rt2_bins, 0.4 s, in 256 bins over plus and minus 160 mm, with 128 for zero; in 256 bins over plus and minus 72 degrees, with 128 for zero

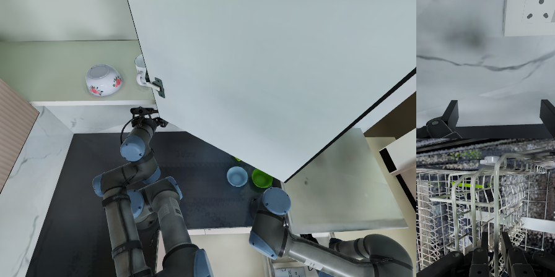R -37 -572 -236, 88 4 -48, 48 1 88, 16. L 374 221 317, 86 -2 -52, -3 -100 0, 87. Camera -196 -12 1069, 50 -1 -86, -3 -100 0

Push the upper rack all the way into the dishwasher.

0 121 128 132 128 128 128 184 128 128 128 128 128 128 0
